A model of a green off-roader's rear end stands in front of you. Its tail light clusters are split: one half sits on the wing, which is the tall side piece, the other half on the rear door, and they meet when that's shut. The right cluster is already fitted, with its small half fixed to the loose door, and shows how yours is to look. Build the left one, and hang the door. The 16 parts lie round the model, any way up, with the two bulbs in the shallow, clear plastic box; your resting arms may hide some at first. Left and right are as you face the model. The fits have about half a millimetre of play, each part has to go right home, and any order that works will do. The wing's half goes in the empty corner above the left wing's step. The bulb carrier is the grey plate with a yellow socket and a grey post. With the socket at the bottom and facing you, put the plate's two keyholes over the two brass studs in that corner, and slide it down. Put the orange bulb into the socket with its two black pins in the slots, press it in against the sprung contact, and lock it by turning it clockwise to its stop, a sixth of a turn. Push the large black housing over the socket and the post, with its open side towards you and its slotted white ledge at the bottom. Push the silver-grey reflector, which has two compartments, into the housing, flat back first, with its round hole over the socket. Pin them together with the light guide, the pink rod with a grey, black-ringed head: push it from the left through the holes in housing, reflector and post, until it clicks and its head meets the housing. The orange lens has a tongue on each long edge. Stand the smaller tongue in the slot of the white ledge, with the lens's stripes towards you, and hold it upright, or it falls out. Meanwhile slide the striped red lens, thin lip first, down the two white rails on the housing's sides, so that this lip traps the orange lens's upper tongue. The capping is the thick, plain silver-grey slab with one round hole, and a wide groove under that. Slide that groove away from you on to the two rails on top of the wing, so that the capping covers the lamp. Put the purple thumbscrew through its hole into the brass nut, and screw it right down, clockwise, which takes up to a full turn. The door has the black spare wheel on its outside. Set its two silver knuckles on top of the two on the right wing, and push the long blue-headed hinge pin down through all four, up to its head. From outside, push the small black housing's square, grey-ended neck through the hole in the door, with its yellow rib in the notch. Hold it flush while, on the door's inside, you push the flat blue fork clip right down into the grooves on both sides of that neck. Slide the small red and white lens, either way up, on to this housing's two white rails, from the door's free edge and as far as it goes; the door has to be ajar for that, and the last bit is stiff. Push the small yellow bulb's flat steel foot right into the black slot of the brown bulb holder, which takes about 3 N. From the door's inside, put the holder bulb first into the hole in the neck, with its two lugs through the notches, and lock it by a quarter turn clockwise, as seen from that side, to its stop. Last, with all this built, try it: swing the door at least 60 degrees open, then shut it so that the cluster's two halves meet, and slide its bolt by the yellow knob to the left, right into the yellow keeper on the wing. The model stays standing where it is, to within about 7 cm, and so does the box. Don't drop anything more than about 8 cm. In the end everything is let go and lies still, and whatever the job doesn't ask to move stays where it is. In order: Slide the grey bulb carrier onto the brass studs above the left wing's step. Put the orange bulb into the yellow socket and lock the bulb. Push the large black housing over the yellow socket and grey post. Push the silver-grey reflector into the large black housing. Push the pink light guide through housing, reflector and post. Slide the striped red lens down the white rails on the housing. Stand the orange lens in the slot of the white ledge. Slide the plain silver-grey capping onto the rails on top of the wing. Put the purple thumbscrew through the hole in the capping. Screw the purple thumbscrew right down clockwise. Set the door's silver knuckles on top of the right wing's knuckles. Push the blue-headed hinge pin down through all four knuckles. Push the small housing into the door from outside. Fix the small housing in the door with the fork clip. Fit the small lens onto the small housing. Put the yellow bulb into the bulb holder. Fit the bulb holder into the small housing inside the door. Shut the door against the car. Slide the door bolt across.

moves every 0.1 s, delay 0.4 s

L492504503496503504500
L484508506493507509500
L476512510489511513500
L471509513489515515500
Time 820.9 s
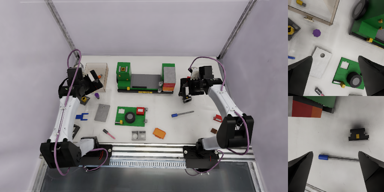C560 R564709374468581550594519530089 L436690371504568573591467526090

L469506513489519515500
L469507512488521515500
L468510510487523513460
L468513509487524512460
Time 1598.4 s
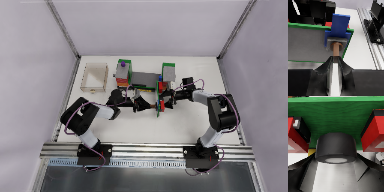C560 R525719365403524498496492600066 L511706347600500494494495400009

L499500500509497500491
L499500500508497500491
L499500500508497500491
L499500500508498500491
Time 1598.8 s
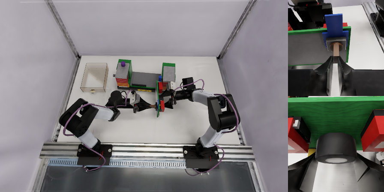C560 R525719365403524498496492600066 L512707347600500494494509401009

L499500500508498500491
L499500500508498500524
L499500500508498500524
L499500500507498500521
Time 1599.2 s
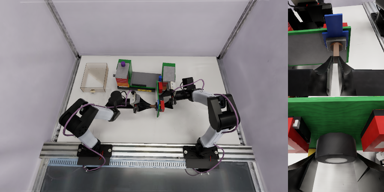C560 R525719365403524498496492600066 L512707347600500495495509401009

L495500502505498500500
L494500502502498500500
L494500499
L495500497
L492499499
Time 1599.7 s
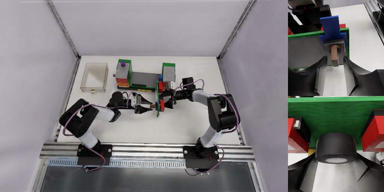C560 R525719365403524499497493600066 L513707347600501495495515401032

L490498500
L492499500
L493498497
L494498494499503501500
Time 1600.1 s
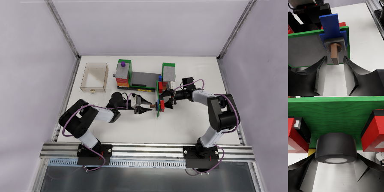C560 R525719365403524499497493600066 L512707347600501497497517402032

L492499494498503501500
L491499494498503501500
L491501494497503502500
L494504493496503502500
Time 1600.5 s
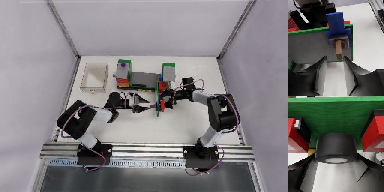C560 R525719365403524499497493600066 L510706349600500499499518402032

L497505493496503502500
L499506493496503502500
L500507494496503502500
L500507495496503502500
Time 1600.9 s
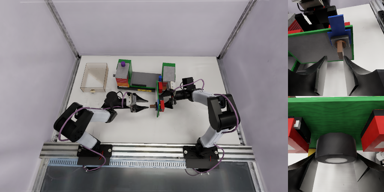C560 R525719365403524499497493600066 L507704349600499500500520402032

L500507495496503502500
L500506495496503502500
L500505497497502502500
L500504498
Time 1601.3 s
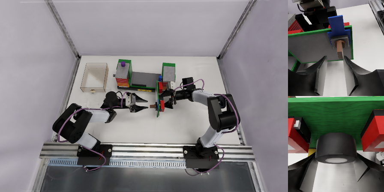C560 R525719365403524499497493600066 L507704348600499499499520402032

hold
hold
hold
hold
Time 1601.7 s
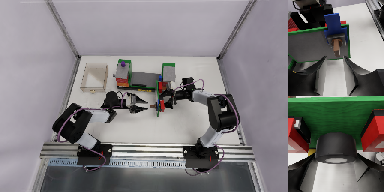C560 R525719365403524498497493600066 L506705347600501497497517401032

L500498501
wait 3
L500498501
L500498501
L492496503500498500500
L483493506
L471490510500494502500
L463490511498492504500
L470496506497494504500
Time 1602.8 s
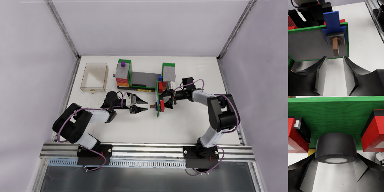C560 R525719365403524498497493600066 L506705347600502497497516401032

L468501503494493506500
L466507503492492507500
L461506504491490507500
R498495510502506501490 L457501503491487507500
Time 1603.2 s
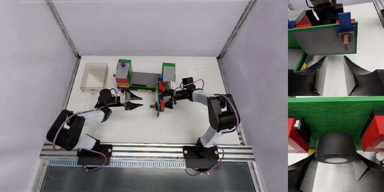C560 R525719365403524498497493600066 L498700352600501505505519402032

R495490521504512502490 L458502501489486507500
R494487527505516502490 L464502499489488506500
R493486528505521502490 L463499501489486506500
R492487529505525502490 L462499502487484506500
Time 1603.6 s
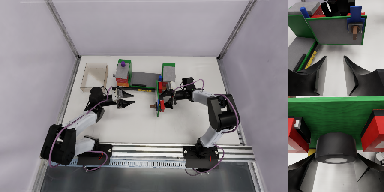C560 R525719365403524499497493600066 L484697355598506519518517403032

R494487529505523502490 L471501501488488505500
R493488528504526502490 L471499502488485505500
R493491526503528502490 L469500503487483505500
R492492526503532501490 L463499505486479506500
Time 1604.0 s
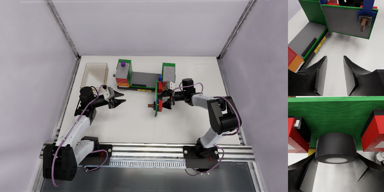C560 R523719365403523508507493600066 L472694355593513535533512407032

R493493527502534502490 L460495507487477507500
R494494527501535502490 L464496506487479507500
R495495527501535502490 L467499504486480507500
R496496527501536502490 L477503502489486505500
